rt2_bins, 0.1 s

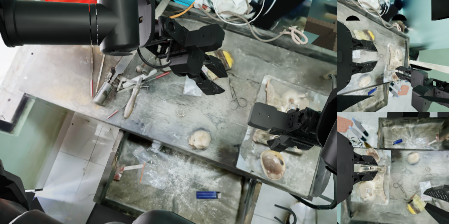R 375 -164 86, 1 0 -100, 99 13 1, 21. L 440 35 132, 14 -65 -74, -98 -21 0, 37. Camera 158 56 828, 21 10 -97, 43 -90 0

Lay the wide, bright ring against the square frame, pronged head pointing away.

0 133 128 128 128 128 129 230 126 142 129 129 127 131 165
